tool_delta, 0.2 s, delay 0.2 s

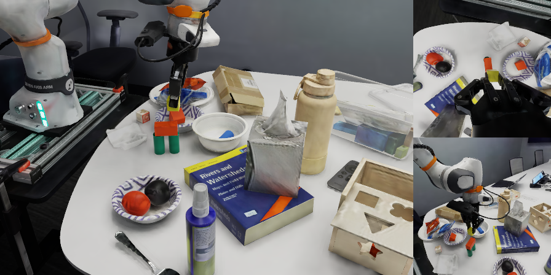R -82 421 879, -19 98 -1, 8 2 100, 30. Camera 577, 0 52 86, 100 0 0

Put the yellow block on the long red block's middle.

R515497511499501492470
